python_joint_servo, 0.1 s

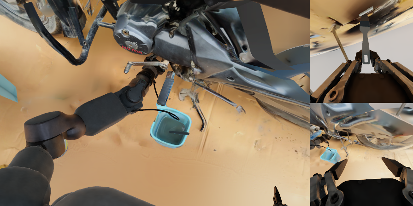R joints -127 65 69 135 33 -26 -23, 290 -335 375, 77 20 -61, 24 -97 -1, 101. L joints 33 -68 32 -45 147 19 22, 691 189 154, 96 -12 -25, 20 94 29, 20. Camera 113 10 1214, 31 12 -94, 37 -93 0
right.servo_j([-2.224, 1.139, 1.202, 2.357, 0.582, -0.447, -0.404])
right.gripper.move(0.101)
left.servo_j([0.582, -1.180, 0.555, -0.791, 2.559, 0.335, 0.376])
left.gripper.move(0.020)

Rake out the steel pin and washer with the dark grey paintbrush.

left.servo_j([0.622, -1.105, 0.557, -0.916, 2.555, 0.282, 0.395])
left.gripper.move(0.000)
